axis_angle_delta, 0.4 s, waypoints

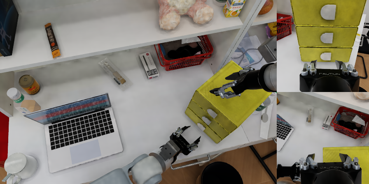R 451 -246 320, 44 24 -87, 47 -88 -1, 74. L 385 -202 60, 42 -78 -47, -88 -47 1, 56. Camera 175 73 922, 45 -10 -89, -21 -98 0

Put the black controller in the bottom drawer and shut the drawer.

right position: 0.0 0.0 0.0; gripper: 7.7
left position: -0.7 2.1 1.9; rotation: 0.12 -0.40 0.91 0.6; gripper: 5.6
